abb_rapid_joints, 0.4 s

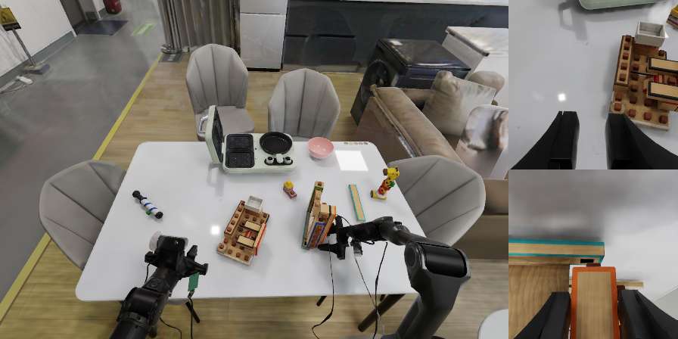R joints -13 109 -56 62 62 48, 342 -190 66, 16 75 -64, -98 21 0, 31. L joints -17 41 -33 3 30 -3, 241 238 227, 81 -16 -57, -21 -98 -2, 17. Camera -74 79 875, 69 -4 -73, -3 -100 2
T_ROB_R: MoveAbsJ [-13.3,108.9,-56.3,62.4,61.5,47.9], vmax, fine, tool0;
T_ROB_R: g_MoveTo 31.1;
T_ROB_L: MoveAbsJ [-17.0,41.2,-32.7,3.1,29.8,-3.4], vmax, fine, tool0;
T_ROB_L: g_MoveTo 17.1;

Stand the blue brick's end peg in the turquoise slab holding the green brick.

T_ROB_R: MoveAbsJ [-12.3,108.0,-54.4,65.0,59.2,47.9], vmax, fine, tool0;
T_ROB_R: g_MoveTo 17.3;
T_ROB_L: g_MoveTo 17.2;
